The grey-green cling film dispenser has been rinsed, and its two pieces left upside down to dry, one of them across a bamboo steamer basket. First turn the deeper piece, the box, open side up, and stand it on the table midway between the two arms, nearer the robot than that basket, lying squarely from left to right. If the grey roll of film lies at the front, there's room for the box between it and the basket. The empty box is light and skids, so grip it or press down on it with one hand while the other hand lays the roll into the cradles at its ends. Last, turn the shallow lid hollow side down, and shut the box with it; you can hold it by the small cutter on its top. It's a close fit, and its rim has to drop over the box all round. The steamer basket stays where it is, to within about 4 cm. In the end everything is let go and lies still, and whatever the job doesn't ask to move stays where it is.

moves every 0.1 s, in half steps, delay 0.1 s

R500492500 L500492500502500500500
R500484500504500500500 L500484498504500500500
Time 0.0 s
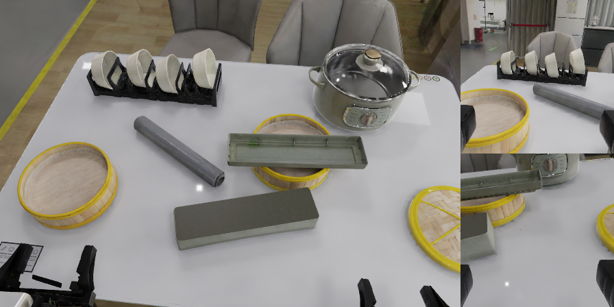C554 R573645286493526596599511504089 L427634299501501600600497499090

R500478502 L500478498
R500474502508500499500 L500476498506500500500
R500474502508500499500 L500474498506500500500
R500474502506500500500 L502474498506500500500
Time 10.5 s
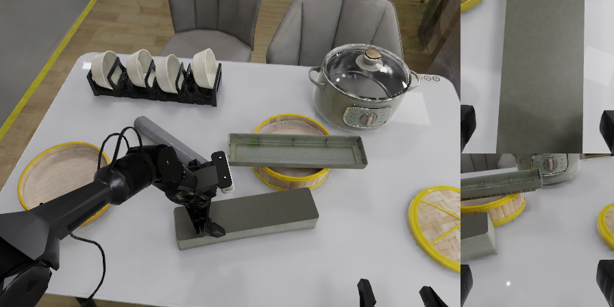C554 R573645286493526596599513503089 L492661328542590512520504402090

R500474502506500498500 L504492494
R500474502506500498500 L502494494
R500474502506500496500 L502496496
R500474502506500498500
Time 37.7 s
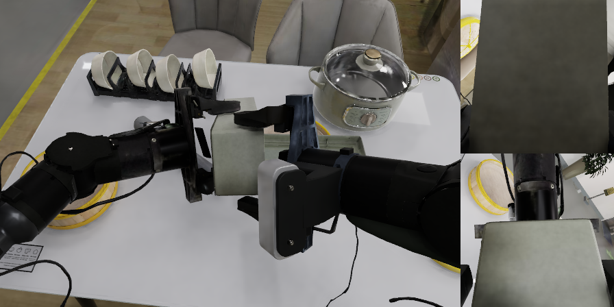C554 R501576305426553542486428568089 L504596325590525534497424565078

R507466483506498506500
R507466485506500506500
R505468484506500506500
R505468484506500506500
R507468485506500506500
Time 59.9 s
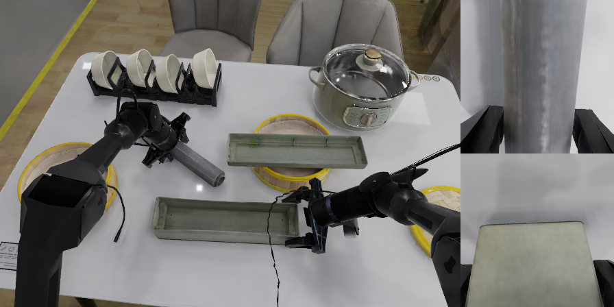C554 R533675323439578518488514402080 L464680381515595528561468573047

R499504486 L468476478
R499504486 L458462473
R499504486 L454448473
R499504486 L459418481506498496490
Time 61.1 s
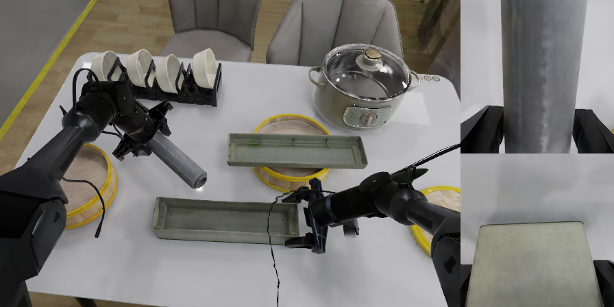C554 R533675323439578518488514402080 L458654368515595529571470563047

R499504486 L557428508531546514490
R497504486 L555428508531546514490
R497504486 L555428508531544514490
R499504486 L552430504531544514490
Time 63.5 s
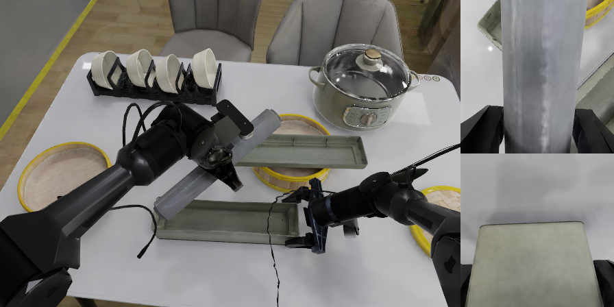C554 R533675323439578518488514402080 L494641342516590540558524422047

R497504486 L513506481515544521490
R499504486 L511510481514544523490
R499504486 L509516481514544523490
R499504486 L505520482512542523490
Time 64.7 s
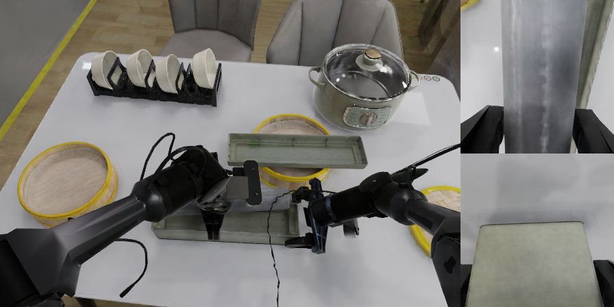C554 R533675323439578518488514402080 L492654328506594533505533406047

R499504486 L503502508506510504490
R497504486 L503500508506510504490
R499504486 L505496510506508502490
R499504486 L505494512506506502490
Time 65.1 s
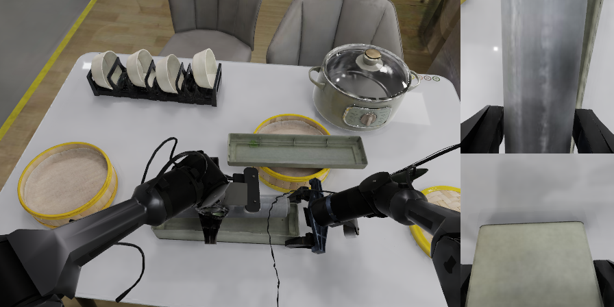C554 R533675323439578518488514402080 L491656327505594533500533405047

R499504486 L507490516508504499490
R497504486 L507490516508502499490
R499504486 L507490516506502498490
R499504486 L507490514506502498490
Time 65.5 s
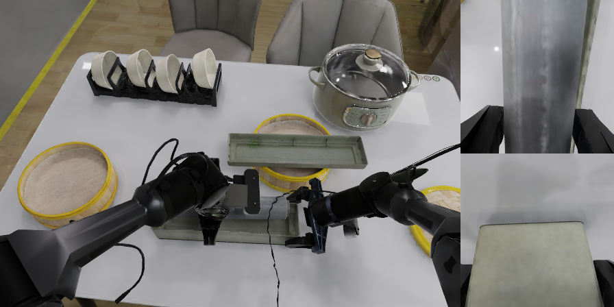C554 R533675323439578518488514402080 L491656327505594533499533406047

R499504486 L507490516506502498490
R497504486 L507490516506502498490
R499504486 L507490516506502498490
R499504486 L507490514506502498490
R499504486 L507490516506500498490
R497504486 L505492514
R497504486 L505492514
R499504486 L505492514
R499504486 L505492512
R499504486 L505492514
R499504486 L505492514
R497504486 L505492512
R497504486 L505492512
R499504486 L505492514
R499504486 L505492512
R499504486 L507490516
R497504486 L511490517506500498490
R497504486 L524488524510500493490
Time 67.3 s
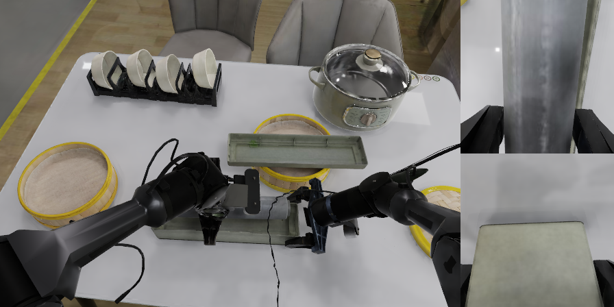C554 R533675323440578518488514402080 L491656328506594534498534406047

R499504486 L536488532511500491490
R499504486 L542498533511500491490
R499504486 L544506533510500493490
R499504486 L532506524508498495490
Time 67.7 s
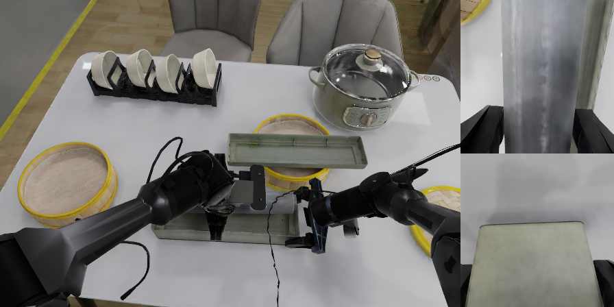C554 R533675323440578518488514402080 L496656331509593537499537407047

R499504486 L525510520508500495490
R497504486 L521512519506500496490
R497504486 L519510519506500496490
R499504486 L513514513
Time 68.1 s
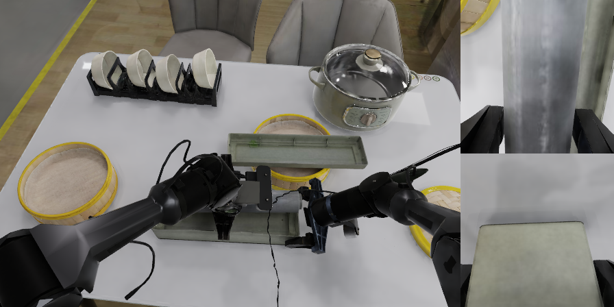C554 R533675323440578518488514402080 L498658332510592538500538408047

R499504486 L511512511
R497504486 L507514510504500500490
R499504486 L507516508
R499504486 L505514508502500502490
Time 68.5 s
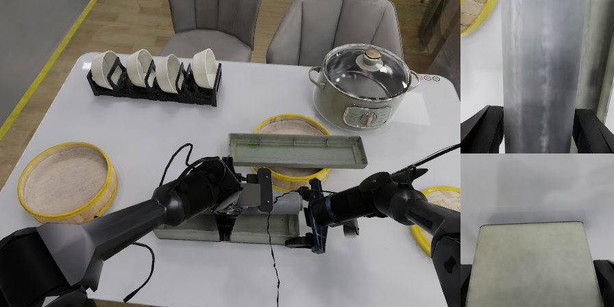C554 R533675323440578518488514402080 L498660332509592538500538408047

R497504486 L505510508
R497504486 L505506508
R499504486 L507502508
R499504486 L507500510
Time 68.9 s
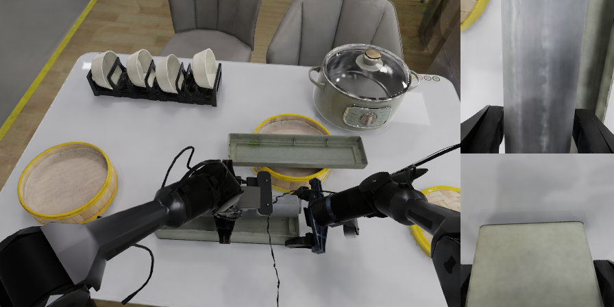C554 R533675323440578518488514402080 L498662331509592538499538407047

R497504486 L507500510
R497504486 L507500510
R499504486 L507498510
R499504486 L507500510
R497504486 L507500510
R497504486 L507500510
R499504486 L507500510
R499504486 L507500510
R497504486 L505498510
R497504486 L505496508
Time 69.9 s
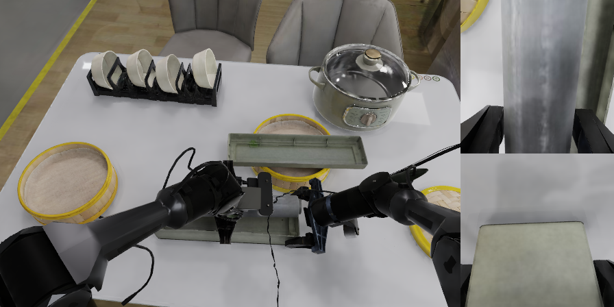C554 R533675323440578518488514402080 L499663332508592538499538408047

R499504486 L504494506
R499504486 L504494506
R497504486 L504494506
R499504486 L504494506
R499504486 L504494506
R499504486 L502494506
R497504486 L502494504
R497504486 L500496502
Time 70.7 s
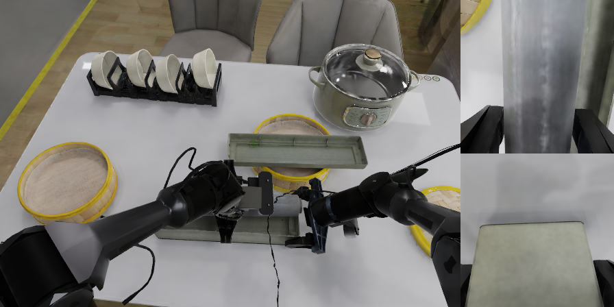C554 R533675323440578518488514402080 L499663332509592539499539408047

R499504486 L500496502
R499504486 L500496502
R497504486 L500496502
R497504486 L500496502
R499504486 L500496502
R499504486 L500496502
R499504486
R497504486
R497504486
R499504486
R499504486 L498502498
R499504486 L496504498498500502490
R497504486 L491508493494500504490
R497504486 L485514489493502509490
R499504486 L481518487491502511490
R499504486 L481522485491502511490
R497504486 L485528487491500509490
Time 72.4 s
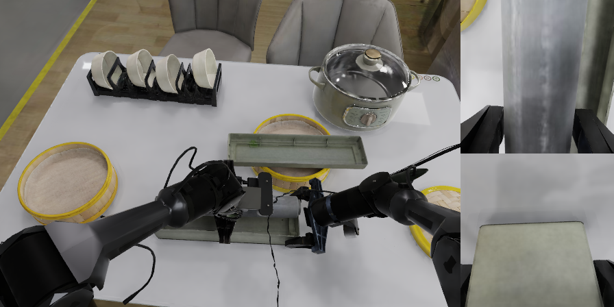C554 R533675323440578518488514402080 L498663332507592537497538407047

R497504486 L487534491492500507490
R499504486 L489536491494500504490
R499504486 L489538493
R497504486 L492528495
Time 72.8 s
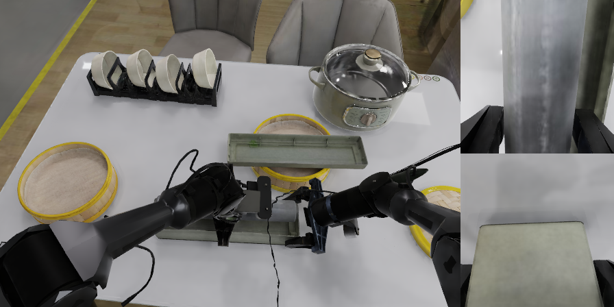C554 R533675323440578518488514402080 L497666331506593536496536407047

R497504486 L492526497
R499504486 L492528497
R497504486 L492526495
R497504486 L490528495
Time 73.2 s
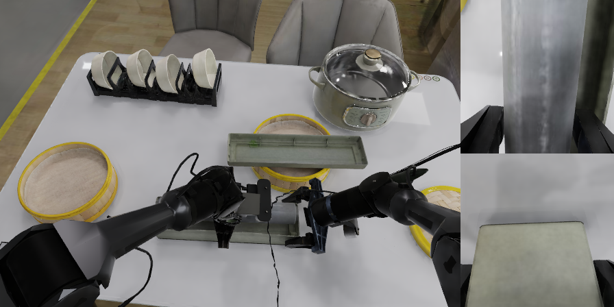C554 R533675323440578518488514402080 L498668331506593536496536407047

R499504486 L490528497
R499504486 L490526497
R497504486 L490524495496496504490
R499504486 L487522493496496504490
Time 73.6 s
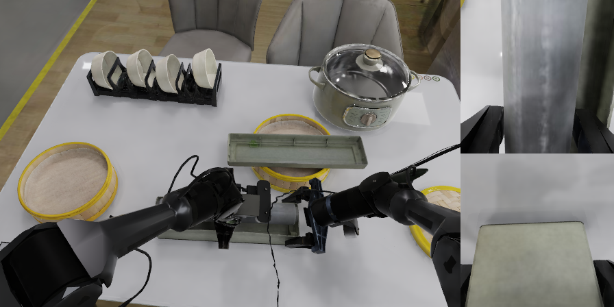C554 R533675323440578518488514402080 L498669331507593537497537407047

R497504486 L487522493494498504490
R497504486 L487522491494498504490
R497504486498494500490 L487522491494498504490
R497504486498494500490 L487522491494498504490
R499504486498494500490 L487522491494498504490
R497504486498494500490 L487522491494498504490
R497504486498494500490 L487522491494498504490
R497504486498494500490 L487520491494498504490
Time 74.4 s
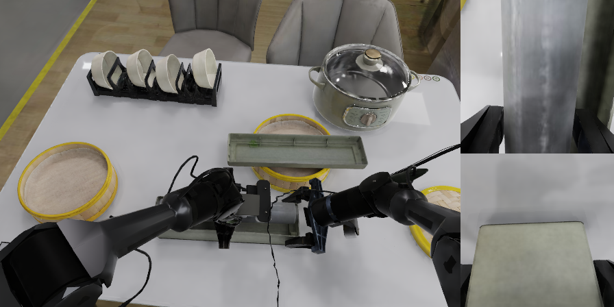C554 R533675323440578518488513402080 L498669331507593537497537407047

R497504486498494500490 L489520491494500504490
R497504486498494500490 L489518491494500504490
R499504486498494500490 L491518491494500506490
R497504486498494500490 L491518491494500506490
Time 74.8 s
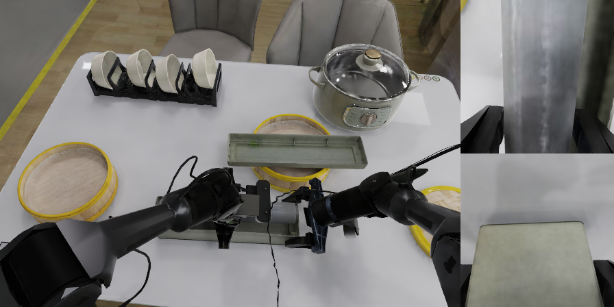C554 R533675323440578518488513402080 L498669331507592537497538407047

R497504486498494500490 L489518491494500506490
R497504486498494500490 L489518493494498506490
R497504486498494500490 L489518493494498506490
R497504486498494500490 L489518493494498506490
R499504486498494500490 L489518493494498506490
R497504486498494500490 L489518493494498506490
R497504486498494500505 L489518493494498504514
R497504486498494500500 L489516493494498504509
R497504486498494500500 L491516493496500504507
R499504486 L491518489494500506500
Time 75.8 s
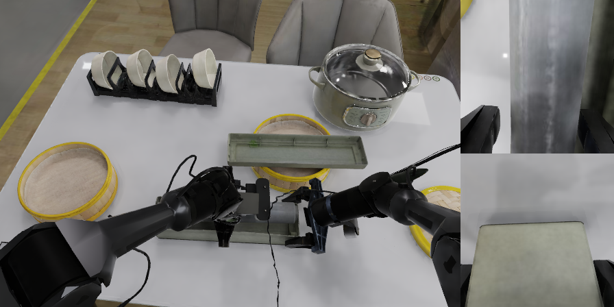C554 R533675323440578518488513402080 L498669332508592538498538408055

R499504486 L491518489494500506500
R497504486 L491518487494500506500
R497504486 L491518487494500506500
R499504486 L491518487494500506500
R497504486 L491518487494500506500
R497504486 L491518487494500506500
R499504486 L491514485494500504500
R499504486 L491510485494500504500
R497504486 L491492481496500504500
R497504486 L490476475
R495494490500496502514 L488460469
R494484494500498504510 L487442463496500502500
R489474491498496506507 L492428464
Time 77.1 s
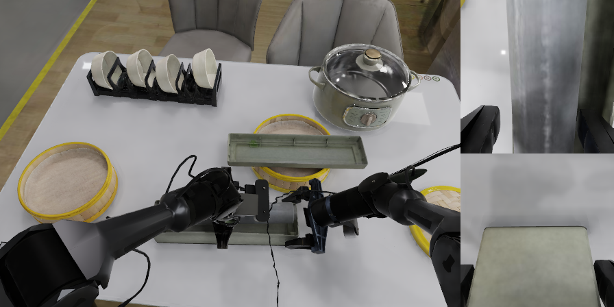C554 R534678324441579519487514402089 L495667329504593536498536407054

R481458485501492512500 L500418470504502494500
R485450481501492512500 L506414474505504492500
R487442479501490512500 L513410481507504489500
R496426470499488514500 L512418497511496485500
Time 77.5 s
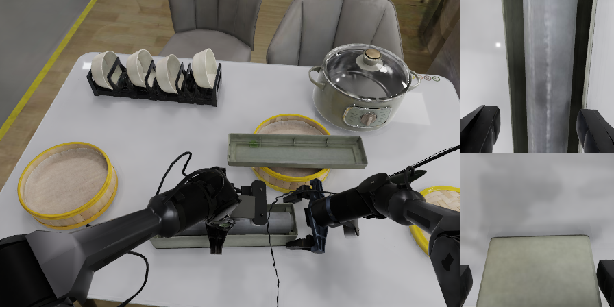C554 R534677324441578520486515402090 L493658324502594535498535406054

R508416463497484514500 L515424511513490481500
R520412465497484512500 L516436531518478475500
R528412470499486510500 L517444547520468473500
R530414470501488508500 L516450557524462470483
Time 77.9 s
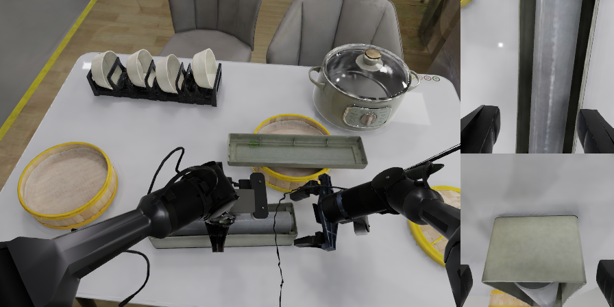C554 R539669323439577519488515402090 L493653325503592538510538408054

R530416470501488508500 L518450565526460468483
R518414477512480505500 L518456565526460466491
R507410485522474505500 L518458563526462466500
R494402498536472506500 L518458559524462466500
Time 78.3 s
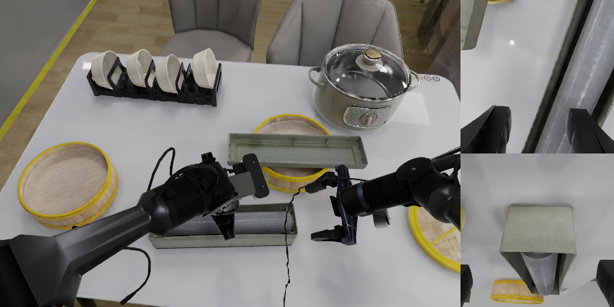C554 R545660324439577522492522403090 L494652332504588547536543417038

R486396505542472505500 L518456557524462466500
R485396509546474505500 L520456555524462466500
R483394511546474503500 L520456553524462466500
R483398509546474501500 L519456551524462466500
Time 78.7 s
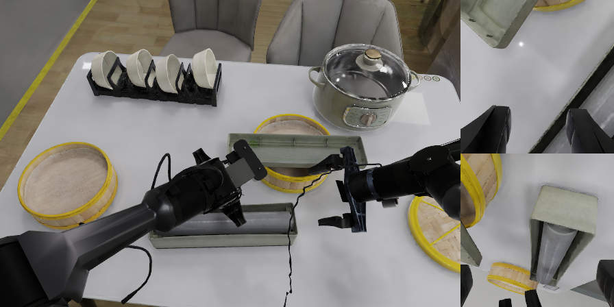C554 R546650330438572533503544410090 L494651338501584554560543432038

R485398509548476499500 L517456549524462466500
R486398507548476499500 L517456547524462464500
R486396507548478497500 L517458545524464464500
R488394507550478495500 L519458545524464464500
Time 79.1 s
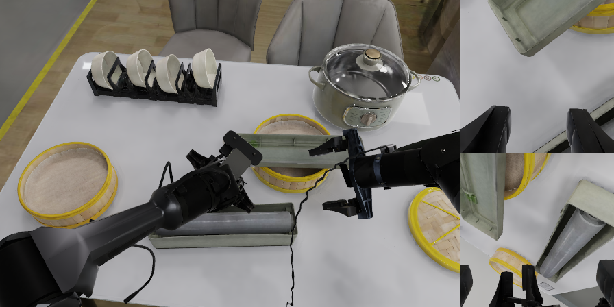C554 R546639334437566542515563424090 L494652343498580560580537453038

R488392505550480495500 L519458545524466464500
R488390501550480493500 L517458547524466464500
R488390499550480493500 L517460547524468464500
R488388495552480493500 L513462549524468462500
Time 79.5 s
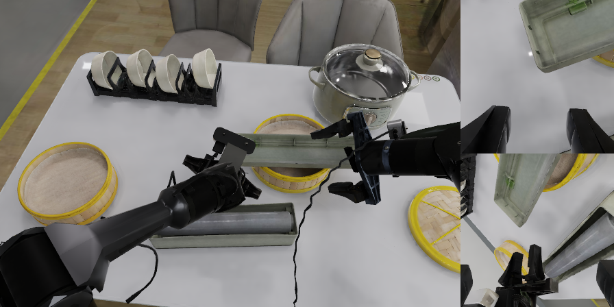C554 R547628338437559550526577442090 L495653347495576565593527476038

R487388493551480491500 L509462551524468462500
R487386489551482491500 L508462554524472464500
R487386487551482491500 L504462556524474466500
R485382481553482490500 L505458546520484475500
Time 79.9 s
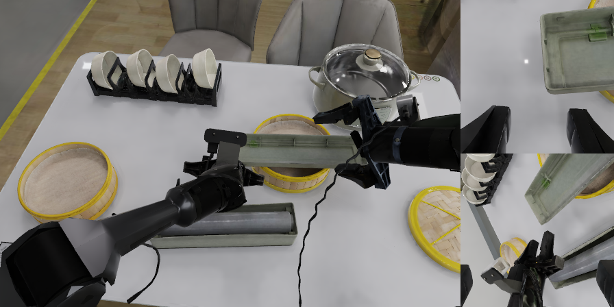C554 R546616339436551557537586464090 L495656352493573568599512497038

R484378477553482488500 L507454538519492481500
R484374473555482488500 L508450528515500489500
R484372469555484488500 L510448523516502493500
R483374463555484488500 L509450519514504495500
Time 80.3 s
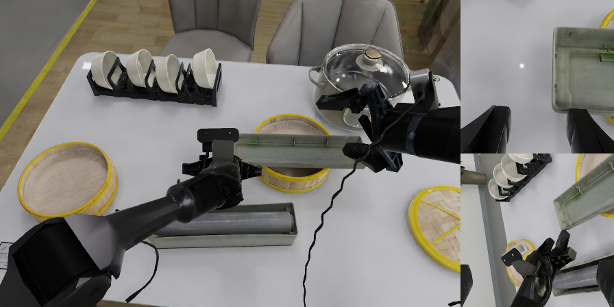C554 R545601339435542563547588490090 L494656355493572569600506504038

R483374459555484488500 L509450519514504495500
R483374457555484486500 L509448517514506495500
R483376453555486486500 L509448517514506495500
R485406461540490491500 L509448517514506497500
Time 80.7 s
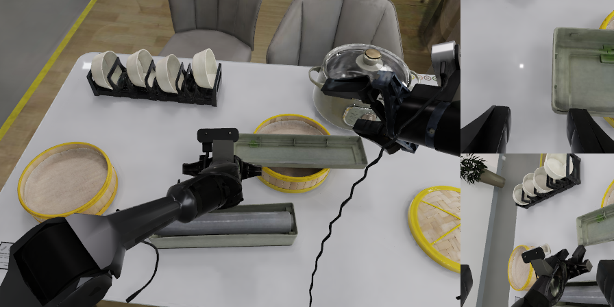C554 R544585335433531568555582516090 L494657355494572570600505504038

R485410457540490491500 L507448518514506497500
R485404453543490491500 L507448518514506497500
R485416459536490494500 L507450518514506497500
R483410453540490491500 L507450518514506497500
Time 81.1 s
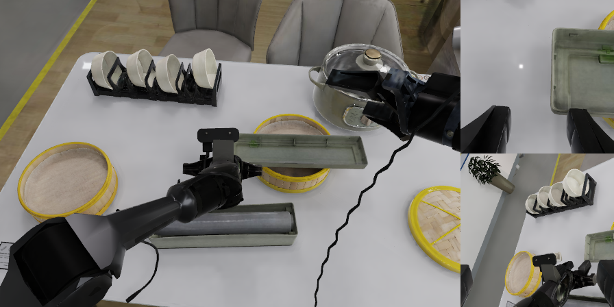C554 R543575331432524570560573533090 L494656355494571570600505504038

R483406449541490489500 L507450518514506497500
R485422455536492492500 L507450516512504497500
R485422453536490492500 L507450516512504497500
R485428453536490492500 L507450516512504497500
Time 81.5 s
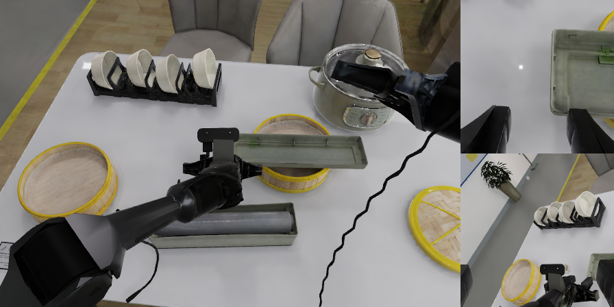C554 R542565327432517571563562546090 L494656355494571570600505504038

R487438461530492494500 L507450516512506497500
R488462477522492495500 L509450515512506497500
R491484493516494493500 L507450516512506497500
R494490494510494495500 L507450516512504497500
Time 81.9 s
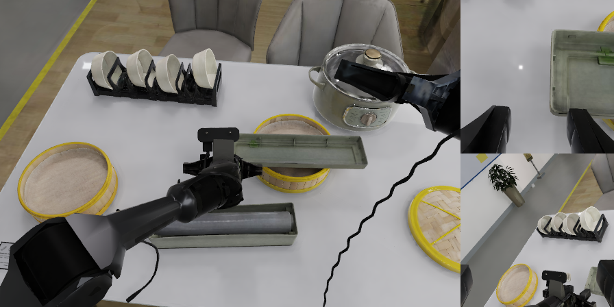C554 R541561324430514570566553554090 L494656356494571570600505504038

R494496500506496500500 L507452516512504497500
R494500504502496502500 L507450516512504497500
R494504506 L507450516512506497500
R495504508502496502500 L507450516512506497500
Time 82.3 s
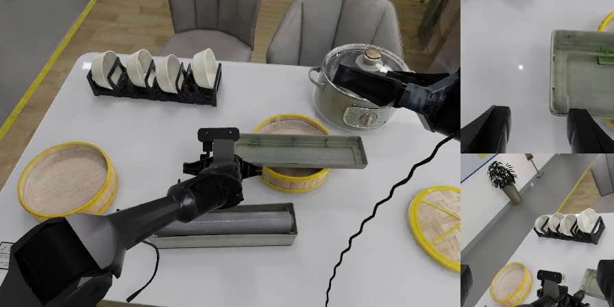C554 R541562325430515570567550555090 L495656356494571570600505504038

R495504508502496502500 L507450516512506497500
R494500506 L507450516512504497500
R494498506502496504500 L507450516512504497500
R494496506502496504500 L505456512512504497500
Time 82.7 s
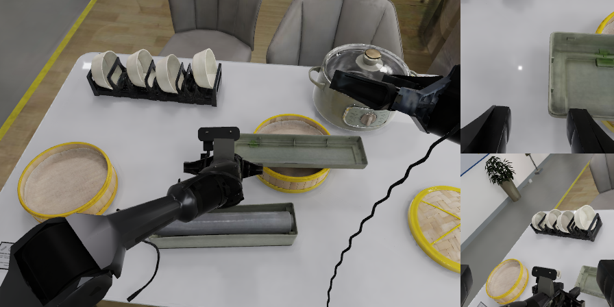C554 R542565326430517569567549555090 L495655356495571571600504504038

R494492502 L503460510510504497500
R492488499502498506500 L503460510510504497500
R492486497502498506500 L503462510510504497500
R492486497502498506500 L503462510510504497500
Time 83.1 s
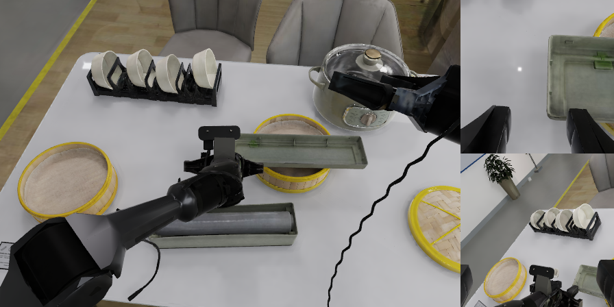C554 R542566327430518569567549555090 L495655356495570571600505503038

R494486496502498506500 L503462510510504497500
R494486496502498506500 L503462510510504497500
R494486496502498506500 L503462510510504497500
R492486497502498506500 L503468508508504497500
R492486497502498506500 L502478504
R494486496502498506500 L502488504
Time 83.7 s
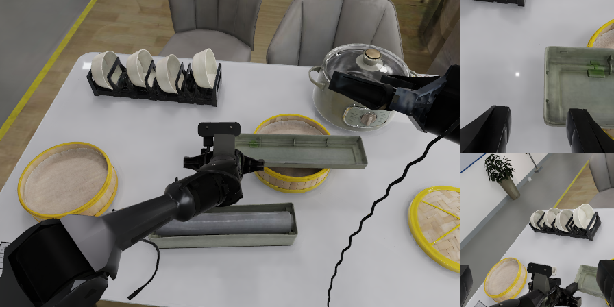C554 R542566327430518569567549555090 L496651357497568573600503502038

R494486498502498506500 L502492502
R494486498502498506500 L502494502
R494486496502498506500 L502494502
R494486496502498506500 L502494502
R494486496502498506500 L502494502
R494486496502498506500 L502494502
R494486496502498506500 L500494502
R494488496 L500494502
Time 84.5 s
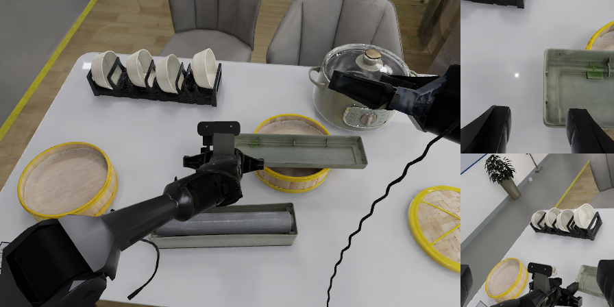C554 R542565327429517569566550556090 L496651357497568573600503502038

R496490498 L502494502
R498492498 L502496502
R500494498 L500496502
R500494500
R500494500
R498494498
R498494498
R500494500
R500494500
R500494500
R500494500
R500494500
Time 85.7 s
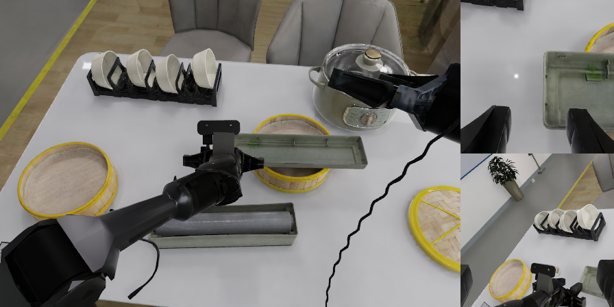C554 R541565327429516569566551556090 L496651357497567574600503501038

R500494500
R500496500
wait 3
L502502502
L504504506
L511514519500502500500
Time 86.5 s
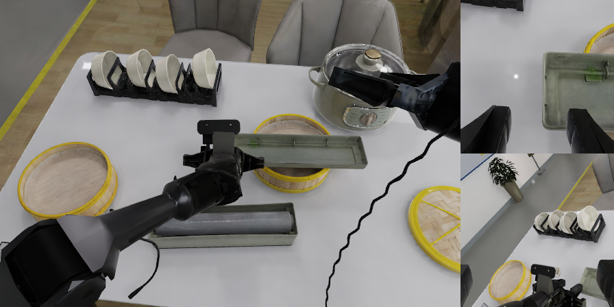C554 R541564327429516569566551556090 L496650358497567574600502501038

L516524531498506500500
L519536539498506500500
L519542539496506498500
L516534525
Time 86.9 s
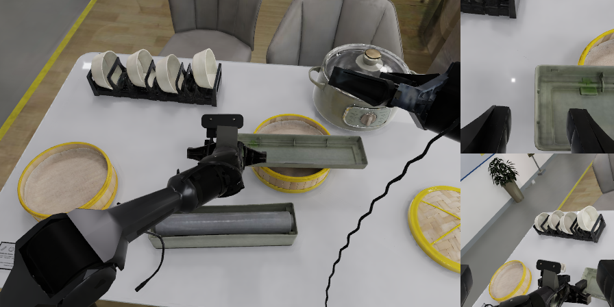C554 R541564327429516569566551556090 L498652364500566575600503498038

L513530521
L509526519498502498500
L509522513
L507522512
